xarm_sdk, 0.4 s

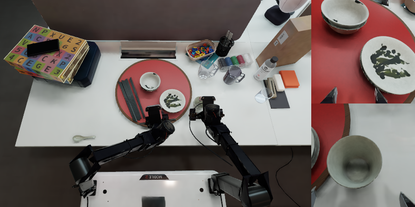R 360 -262 104, 70 -1 -72, -1 -100 1, 86. L 336 -29 133, 86 -7 -51, 5 -98 21, 37. Camera 3 1 1024, 39 -2 -92, -2 -100 1
right.set_servo_cartesian([360.1, -262.2, 104.3, 179.3, -44.3, 0.0])
right.set_gripper_position(836)
left.set_servo_cartesian([336.2, -28.6, 133.0, 157.3, -56.3, 22.2])
left.set_gripper_position(355)

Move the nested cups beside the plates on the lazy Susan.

right.set_servo_cartesian([370.4, -259.7, 95.0, 179.4, -45.0, 0.2])
right.set_gripper_position(847)
left.set_servo_cartesian([336.5, -28.3, 133.4, 157.3, -56.4, 22.3])
left.set_gripper_position(345)
